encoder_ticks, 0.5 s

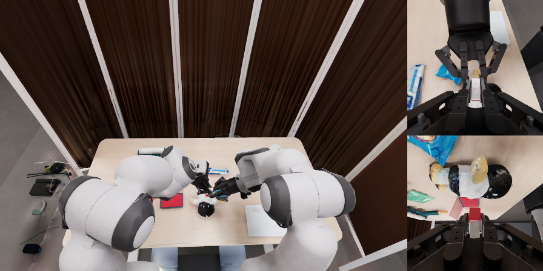R joints -6 9 9 -146 74 123 -15, 406 -68 127, -2 82 -57, -100 -2 1, 20. L joints 3 4 -31 -141 -57 142 71, 407 -52 165, -9 -57 -82, -99 12 2, 14. Camera -105 19 1128, 67 -4 -74, -2 -100 3
1978,2151,2146,383,2890,3445,1881,20,2088,2089,1696,442,1400,3663,2858,14

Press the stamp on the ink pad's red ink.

1974,2144,2150,377,2889,3448,1880,0,2089,2083,1696,439,1407,3658,2857,43
